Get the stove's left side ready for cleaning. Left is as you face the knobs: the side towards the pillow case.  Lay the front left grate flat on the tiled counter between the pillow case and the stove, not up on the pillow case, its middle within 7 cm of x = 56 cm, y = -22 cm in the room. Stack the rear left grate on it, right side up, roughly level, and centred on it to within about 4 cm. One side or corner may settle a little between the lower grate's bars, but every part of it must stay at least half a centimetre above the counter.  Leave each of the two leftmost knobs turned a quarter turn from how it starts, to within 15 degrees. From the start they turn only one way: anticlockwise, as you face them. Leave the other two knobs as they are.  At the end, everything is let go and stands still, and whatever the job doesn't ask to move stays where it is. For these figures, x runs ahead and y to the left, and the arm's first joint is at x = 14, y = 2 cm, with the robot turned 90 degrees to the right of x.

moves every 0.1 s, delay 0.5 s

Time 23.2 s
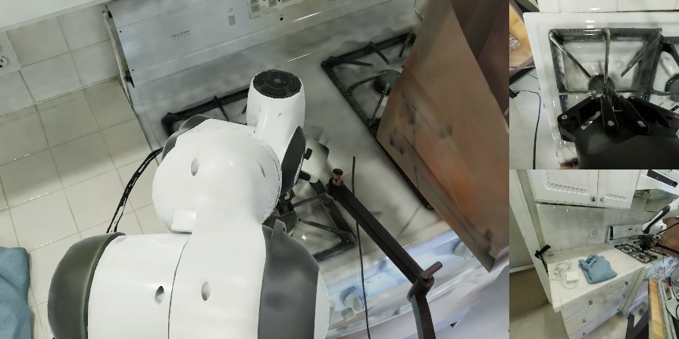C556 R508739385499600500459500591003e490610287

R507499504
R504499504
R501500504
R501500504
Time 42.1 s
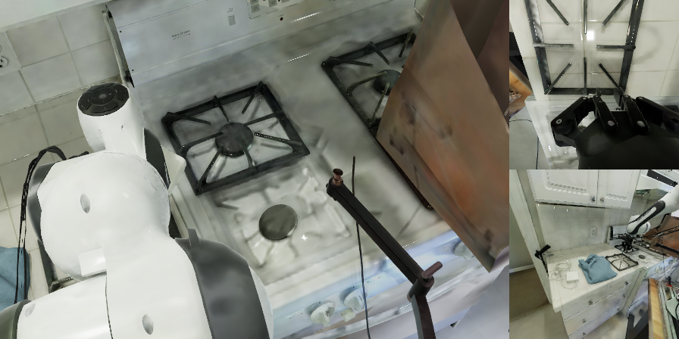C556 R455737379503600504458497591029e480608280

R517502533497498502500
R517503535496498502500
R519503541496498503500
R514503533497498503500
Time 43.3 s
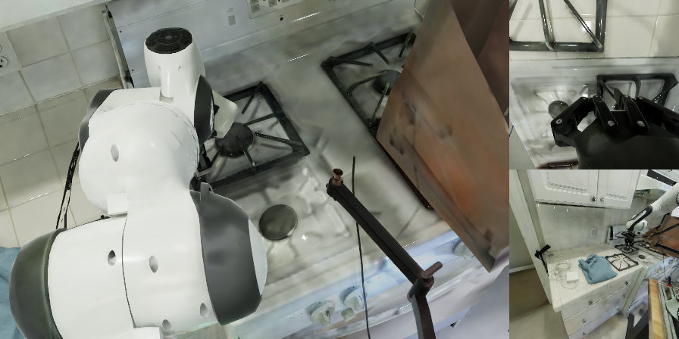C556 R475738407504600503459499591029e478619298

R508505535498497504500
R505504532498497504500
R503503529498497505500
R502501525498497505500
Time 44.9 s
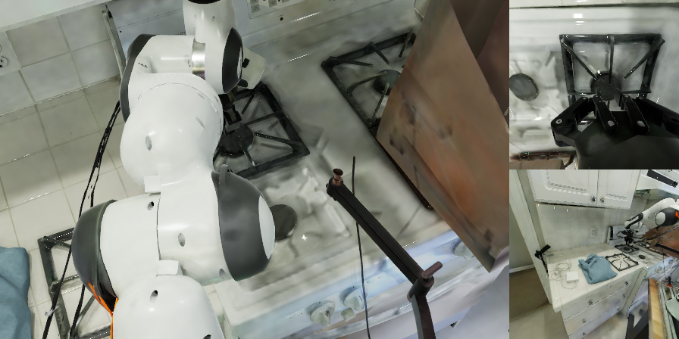C556 R487742435505600501459501591029e481642318

R497498502499498504500
R499499502499499503500
hold
hold
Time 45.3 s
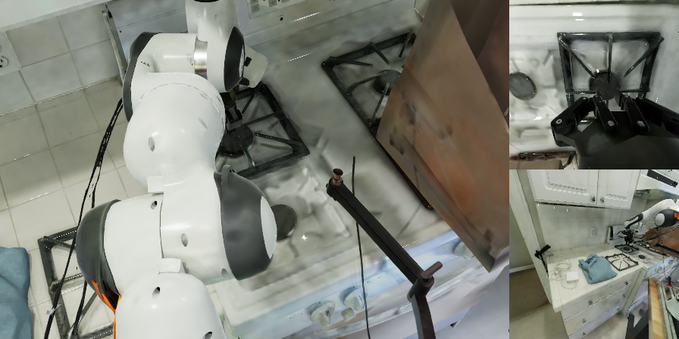C556 R487742436504600501459501591029e482644319

hold
hold
hold
hold
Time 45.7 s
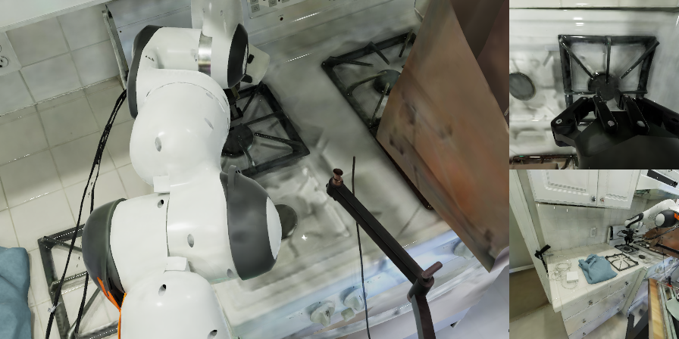C556 R487741436500600499457501590029e483644320

hold
hold
hold
hold
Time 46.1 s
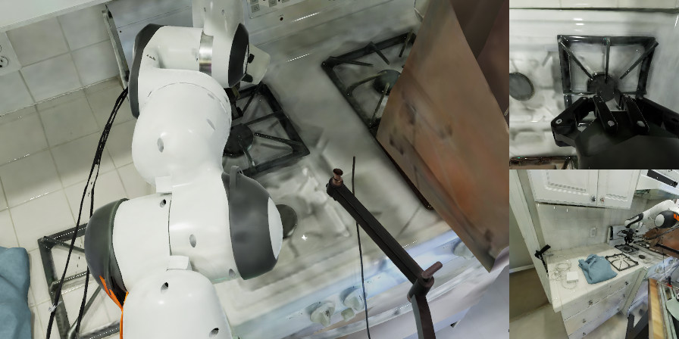C556 R486742437500600499457501590029e483645320

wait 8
R501506499
R501514500
R501514500
R501519500500501500500
R500520502
R500520503502502500500
R500516504
R499515504
R499514504
R499514503
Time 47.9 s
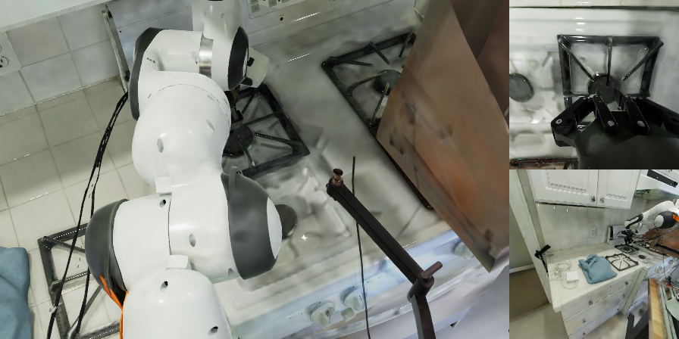C556 R486744436500600498457502590029e483646321

R499515503
R499515504
R499513503
R499509503
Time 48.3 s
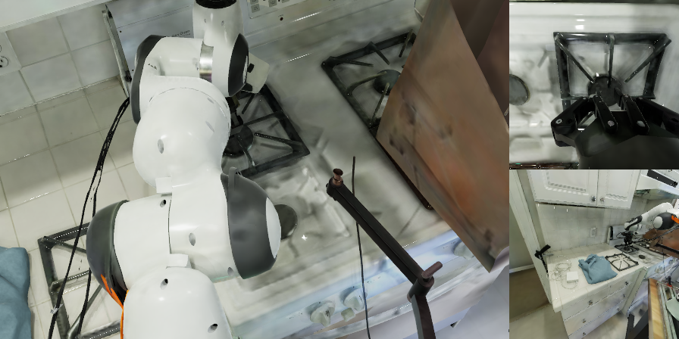C556 R487748436500600498458502591029e483648322

R498507504
R498505504
R498505504
R498505504
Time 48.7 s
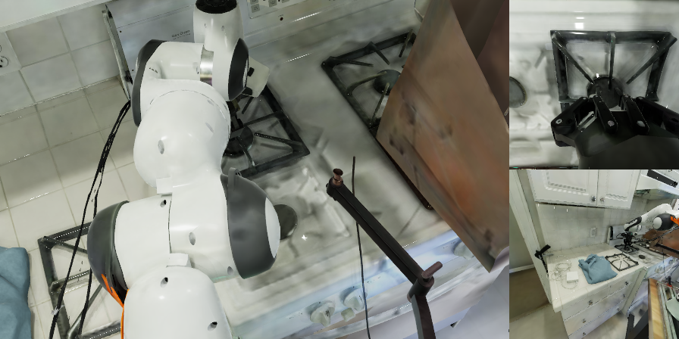C556 R487751436501600498458502591029e483649322

R499505502
R499504501
R499502500
hold
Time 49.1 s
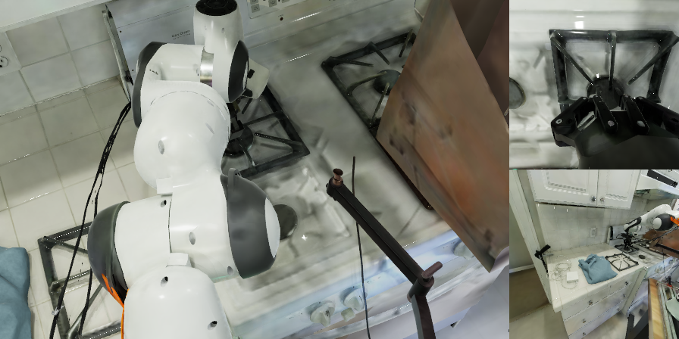C556 R487752436501600498458502591029e483650322

hold
hold
hold
hold
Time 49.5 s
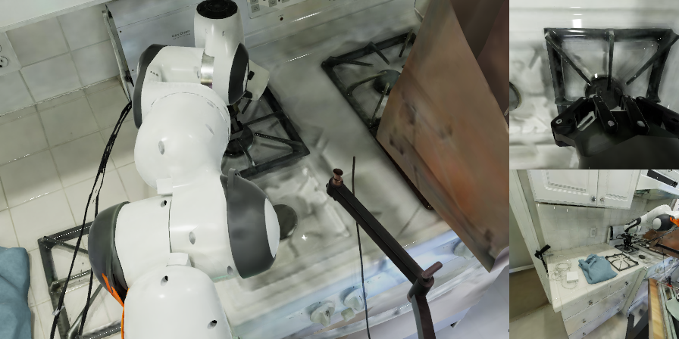C556 R487753437500600500459500591029e483650323

hold
R500499499
R499499498
R499499498499501500471
R499499498499501500471
R500499499500500500474
R500499499500500500483
R500499499500500500491
R500499499500500500491
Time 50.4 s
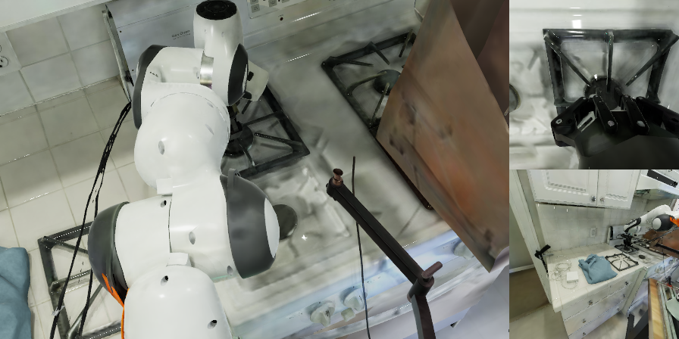C556 R486753437500600500459500591027e482650323

R500499499500500500491
hold
hold
hold
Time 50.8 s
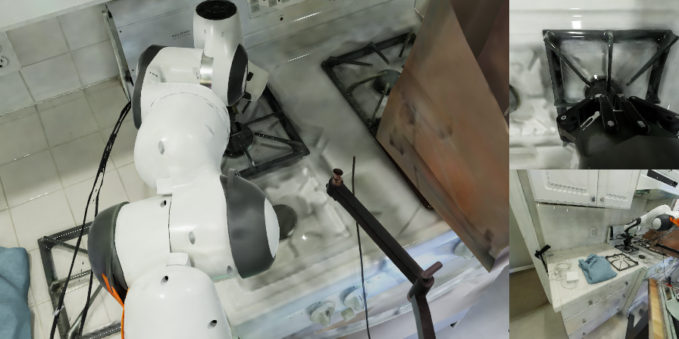C556 R486753437500600500459500591009e482650322

hold
R500494499
R500489499
R500476499
R501463499
R501450499
R501439500
R500435496
R500436491
R497443480
R495450469
R492460458
R490466453
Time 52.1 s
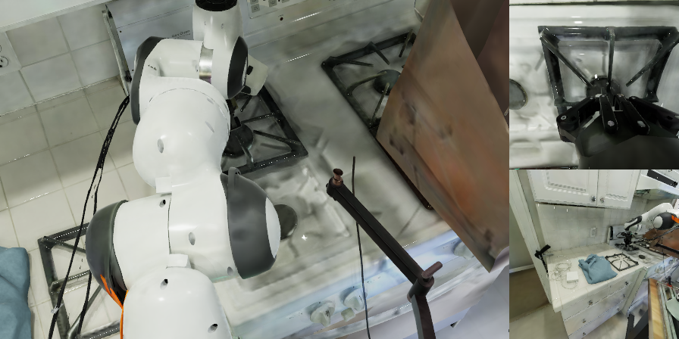C556 R485747437499600499459500591008e483647321

R491471455501501498492
R492473454502501498492
R493474453502501498492
R493474452503501498492
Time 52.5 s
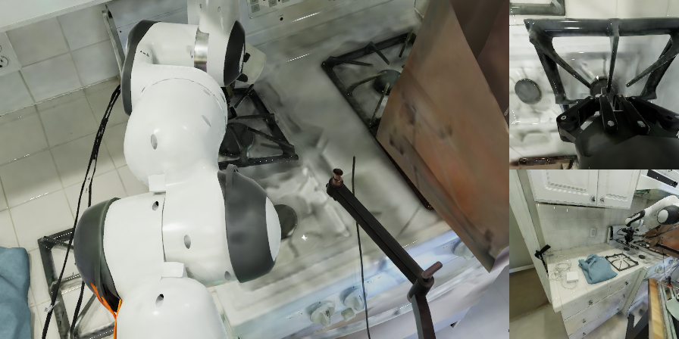C556 R483736432498600499459500591008e482638316

R496475466503501498492
R494474466503501498492
R493474466504501498492
R491474463504501498492
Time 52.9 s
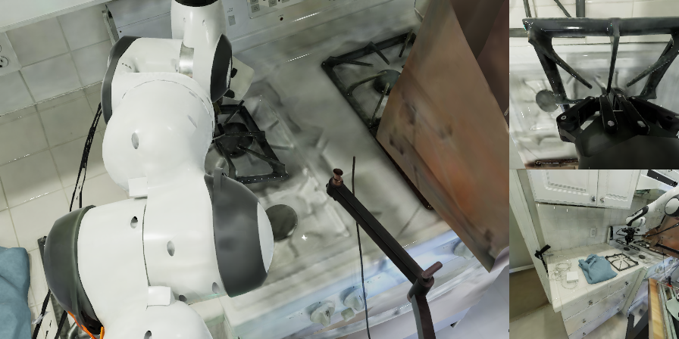C556 R478734419498600497460502591008e480627307

R486474461504501499492
R482474460504501499492
R481474462504501499492
R478474465504500499492
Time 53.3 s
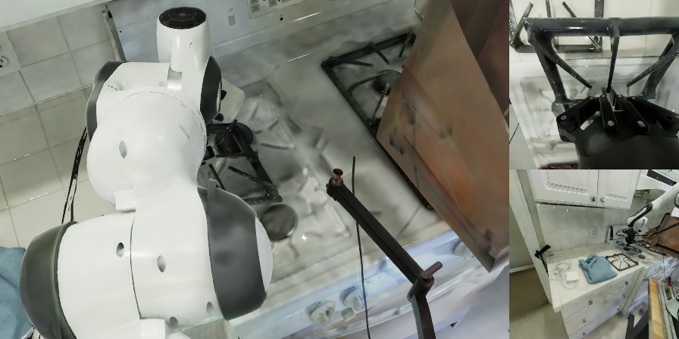C556 R474734406499600496460503592008e480619298

R476475467504500500492
R475475469504500500492
R472475471504500500492
R470475473505500500492
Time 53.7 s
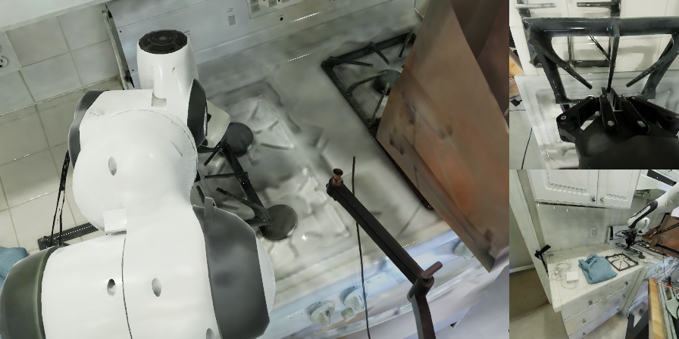C556 R469733393500600496461504592008e480613290

R469476475505500500492
R478476486505500500492
R478476486505500500492
R477476486505501500492
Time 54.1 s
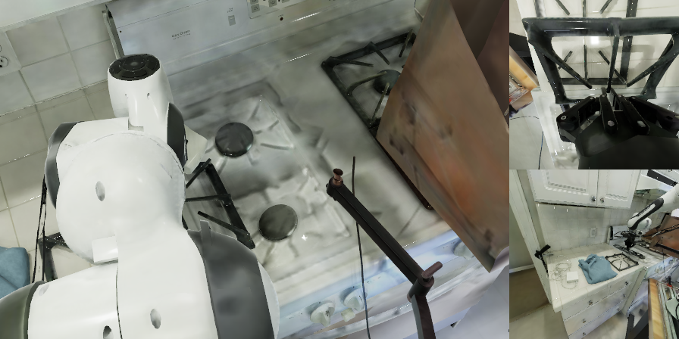C556 R460733380500600495461504592008e481608281

R475476484505501500492
R478477489504500500492
R480477491504500500492
R483478493504500501492
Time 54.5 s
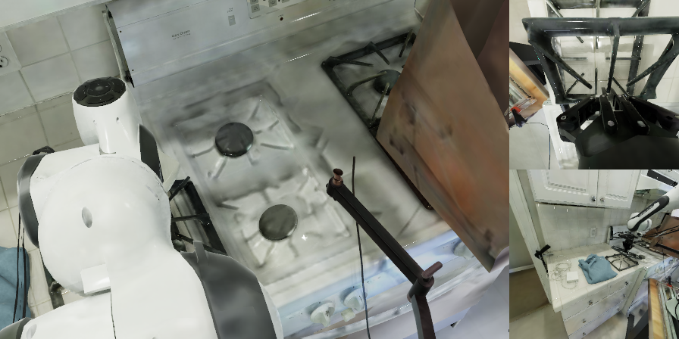C556 R451733369500600496461504592008e482605275

R485480494503501500492
R486480494503501500492
R488481496
R489481497
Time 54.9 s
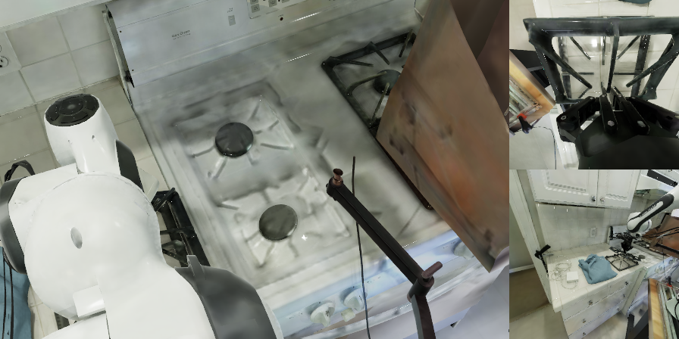C556 R444732362501600497461503592008e482604271

R489480499503500501492
R489480500503500501492
R489479501503500501492
R488479501503500501492
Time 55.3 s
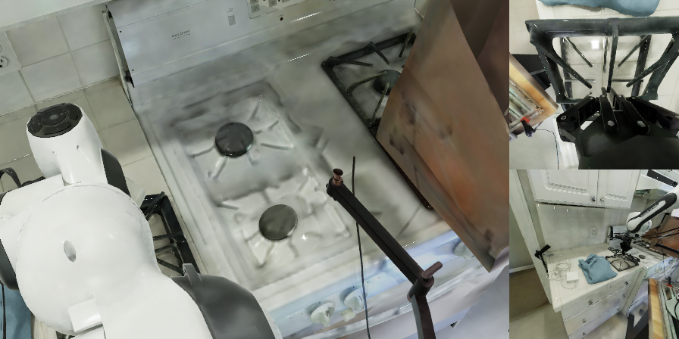C556 R440732358501600497461503592008e483603268

R490479503503500501492
R492479505503500501492
R494479507503500501492
R495479508503500501492
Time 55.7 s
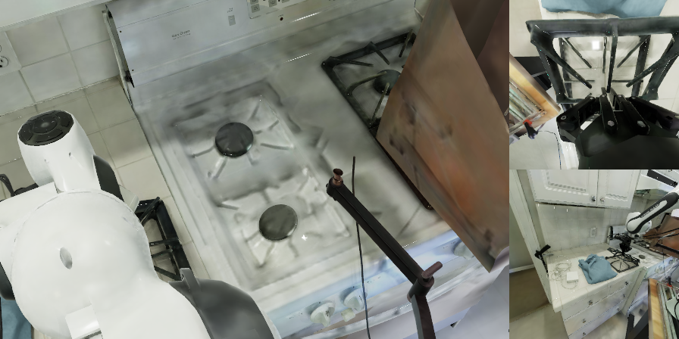C556 R438732355501600497462503592008e483603267

R495481508
R498485508
R500491506
R502497505
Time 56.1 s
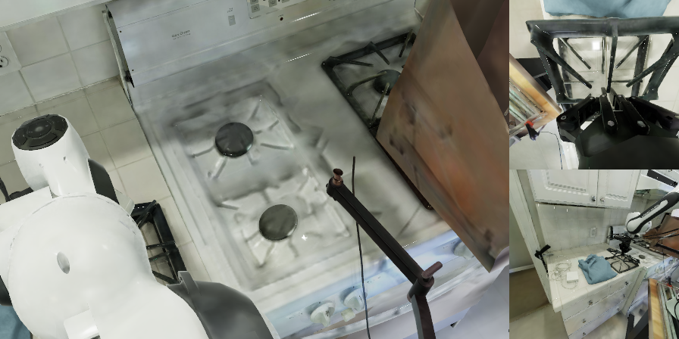C556 R437732354501600497462503592008e483603266

R502501504
R502503504
R501503504
R501503504
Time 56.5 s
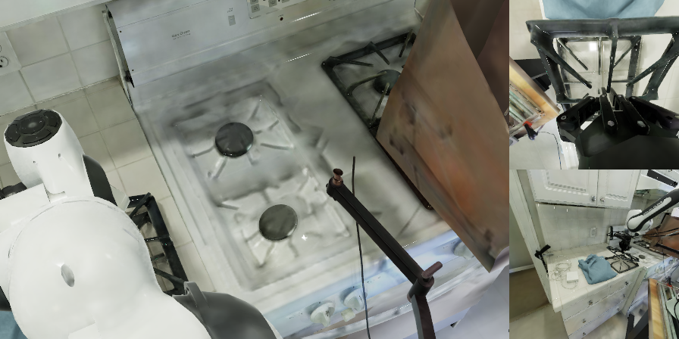C556 R435727355499600500461500592008e485602264

R501503504
R500503503
R500503502
hold
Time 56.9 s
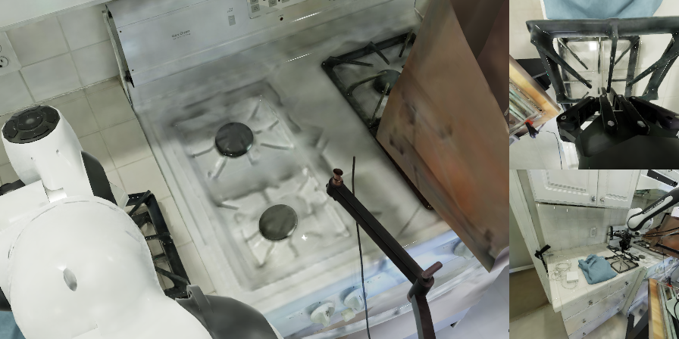C556 R435726355499600500461500592008e485602263

hold
hold
hold
hold
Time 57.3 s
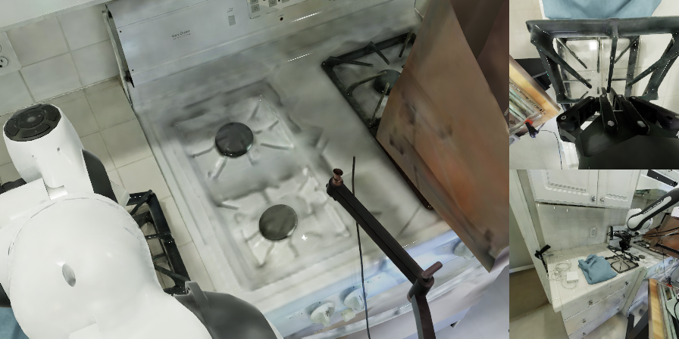C556 R435726356500600500462500592008e485602264

R500495499
R500490499
R498489495
R497489491
R496491486
R495493482
R495495481
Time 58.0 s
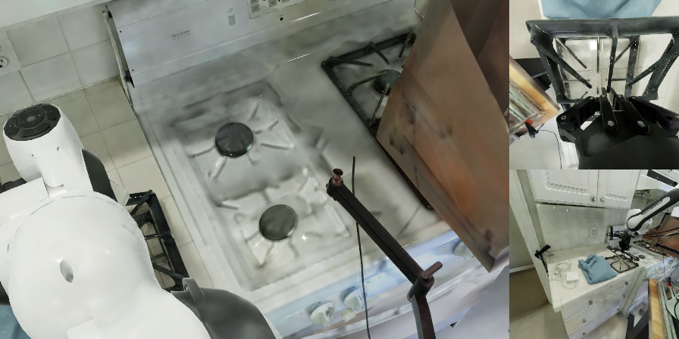C556 R435727356500600499462501592008e484602265

R496496482
R497497482
R498498481
R498498480
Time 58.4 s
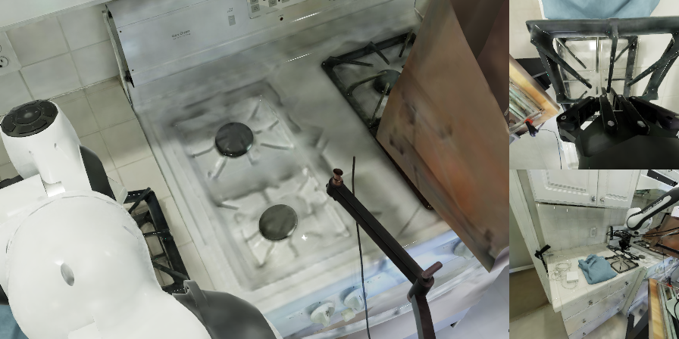C556 R435725356500600499461501592008e484602264

R498498480
R498497482
R499497485
R500497487
